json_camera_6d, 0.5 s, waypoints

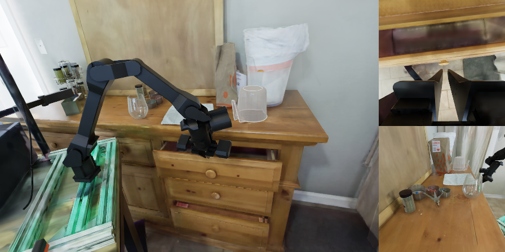R 66 113 694, 25 63 73, 91 11 -40, 10. Camera 351, -10 -88 -46
{"arm": {"position": [0.066, 0.113, 0.694], "rotation": [0.331, -0.767, 0.550, 0.910, 0.106, -0.400], "gripper": 0.010}}

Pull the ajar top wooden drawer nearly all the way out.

{"arm": {"position": [0.074, 0.156, 0.715], "rotation": [0.228, -0.771, 0.595, 0.953, 0.052, -0.297], "gripper": 0.012}}
